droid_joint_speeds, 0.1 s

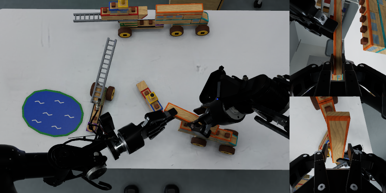R joints 114 -41 -37 99 -75 35 24, 317 -120 199, 0 42 -91, -85 48 22, 46. L joints -53 23 10 -99 11 15 -31, 334 -59 181, 50 -86 -12, -26 -2 -97, 16. Camera 166 21 1005, 26 0 -97, -1 -100 0

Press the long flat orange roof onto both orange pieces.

[-0.07, 0.03, 0.00, -0.01, 0.00, -0.05, -0.03, 0.53, 0.00, 0.00, 0.00, 0.00, 0.00, 0.00, 0.00, 1.00]
